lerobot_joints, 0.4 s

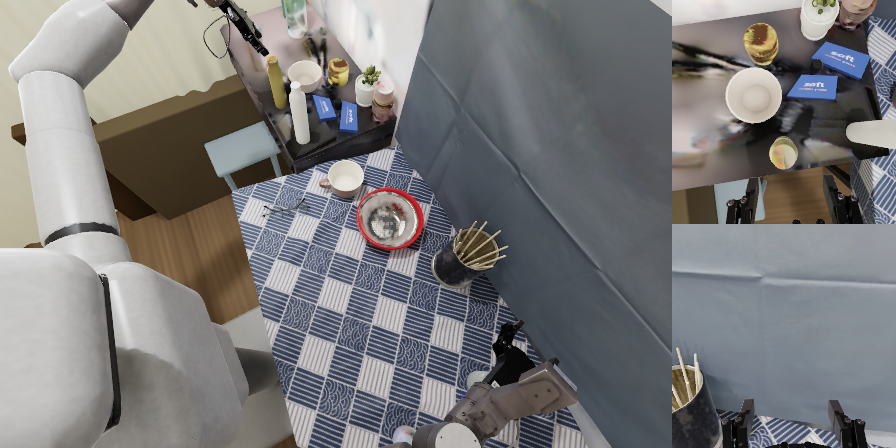R joints 9 11 3 -116 5 51 10, 569 -240 249, 95 14 -29, 14 -99 0, 70. L joints 38 96 -52 -63 -26 58 -73, 420 652 295, 45 -6 -89, -12 -99 1, 61. Camera 245 -99 849, 19 35 -92, 89 -46 0
{"right_j1.pos": 9.5, "right_j2.pos": 10.6, "right_j3.pos": 3.1, "right_j4.pos": -116.0, "right_j5.pos": 4.5, "right_j6.pos": 50.8, "right_j7.pos": 10.3, "right_grip.pos": 100, "left_j1.pos": 37.9, "left_j2.pos": 95.7, "left_j3.pos": -51.8, "left_j4.pos": -63.1, "left_j5.pos": -25.6, "left_j6.pos": 58.0, "left_j7.pos": -72.9, "left_grip.pos": 87}

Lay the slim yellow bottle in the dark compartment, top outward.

{"right_j1.pos": 9.5, "right_j2.pos": 10.6, "right_j3.pos": 3.1, "right_j4.pos": -116.0, "right_j5.pos": 4.5, "right_j6.pos": 50.8, "right_j7.pos": 10.3, "right_grip.pos": 100, "left_j1.pos": 41.7, "left_j2.pos": 100.7, "left_j3.pos": -49.5, "left_j4.pos": -58.7, "left_j5.pos": -27.0, "left_j6.pos": 58.6, "left_j7.pos": -73.8, "left_grip.pos": 86}
